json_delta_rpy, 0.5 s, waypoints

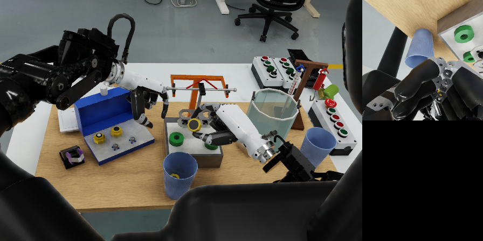R 400 49 207, 13 97 -22, 81 2 59, 30, tips -47 126 179, -51 179 196, -54 128 145, -73 134 134, -93 140 125. L 418 134 208, -47 -44 -77, 75 -65 -9, 40, tips 34 105 190, 37 179 201, 41 122 149, 63 127 142, 84 130 134. Camera -116 200 742, 70 -16 -70, -12 -99 10

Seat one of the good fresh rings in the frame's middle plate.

{"right": {"position": {"x": 50.3, "y": -58.3, "z": -25.9}, "rotation": {"roll": 24.4, "pitch": 27.0, "yaw": -11.7}, "grip": 0.00, "thumb": {"thumb_x": 0.0, "thumb_y": -0.1, "thumb_z": 0.1}}, "left": {"position": {"x": 81.6, "y": 69.2, "z": -79.2}, "rotation": {"roll": 33.1, "pitch": -30.0, "yaw": -22.6}, "grip": 0.55, "thumb": {"thumb_x": -0.1, "thumb_y": -0.8, "thumb_z": 0.0}, "index": {"index_x": -0.1, "index_y": 1.5, "index_z": -0.1}, "middle": {"middle_x": 0.0, "middle_y": 0.0, "middle_z": -0.1}}}
